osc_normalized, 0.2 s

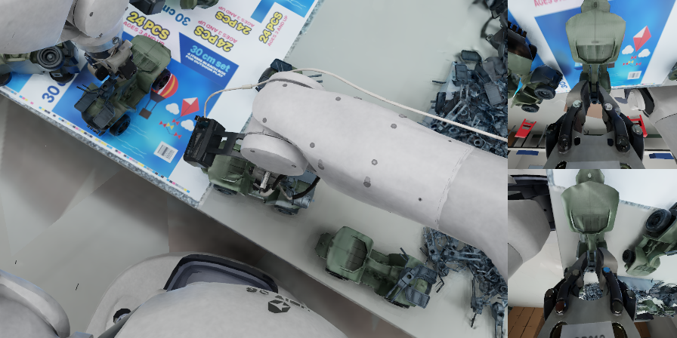R 321 54 102, 0 1 -100, 100 1 0, 14. L 394 339 104, 1 0 -100, -28 -96 -1, 14. Camera 136 71 857, 23 0 -97, 33 -94 8

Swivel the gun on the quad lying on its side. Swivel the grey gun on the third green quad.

[-0.007, -0.004, -0.006, -0.010, -0.002, 0.008, 0.32, -0.001, -0.001, -0.007, -0.004, 0.002, 0.000, 0.33]
